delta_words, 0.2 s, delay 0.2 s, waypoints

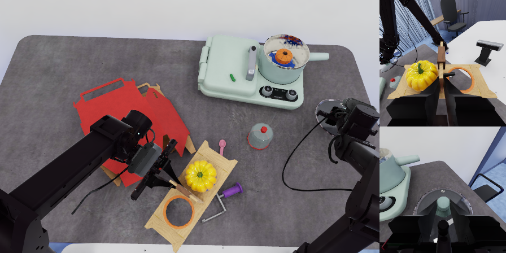R 525 760 470, 37 51 78, 90 0 -43, 30. L -7 676 199, 79 44 -42, -57 28 -77, 5. Camera 850, 3 88 48, 100 -3 0

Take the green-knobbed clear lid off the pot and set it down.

R right 2 down 26 away 4 tipaway 2 tipright 1 close 15 L right 1 up 6 near 3 tipnear 1 tipright 1 close 5
